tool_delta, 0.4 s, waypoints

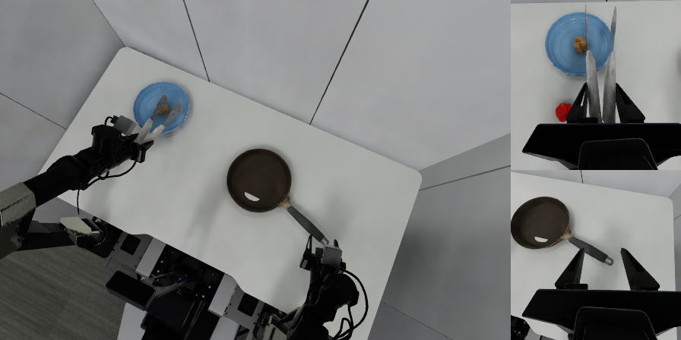R 177 800 -19, 19 57 80, 98 -2 -22, 66. L -353 832 289, 32 72 61, 89 -1 -46, 46. Camera 939, -1 97 22, 100 1 0

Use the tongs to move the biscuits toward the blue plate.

R500500500500500500501 L455600536494520506497
